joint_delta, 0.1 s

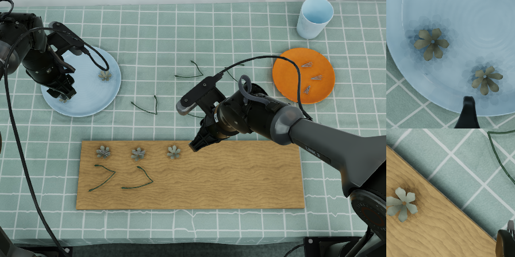R joints 43 103 -59 0 35 -4, 275 -50 72, 23 20 -95, 65 -76 0, 5. L joints -3 115 -79 1 60 38, 378 272 69, 0 0 -100, -69 -72 0, 43. Camera -2 10 847, 34 -3 -94, -3 -100 2

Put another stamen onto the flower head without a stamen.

R601504484501494482495
